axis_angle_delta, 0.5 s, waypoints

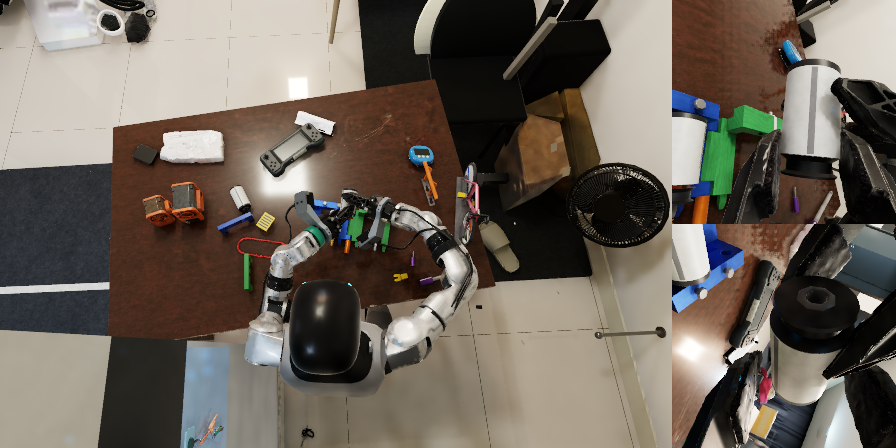R 367 -35 167, 44 83 -34, -7 41 91, 54. L 339 -23 163, 71 -65 -29, -21 -58 79, 40. Camera 1 -12 1078, 31 2 -95, 1 -100 -1

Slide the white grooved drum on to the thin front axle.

right position: 0.2 0.2 -0.3; rotation: -0.95 -0.28 0.15 0.6; gripper: 5.0
left position: 0.0 0.0 0.0; rotation: -0.38 0.79 0.49 0.1; gripper: 0.0
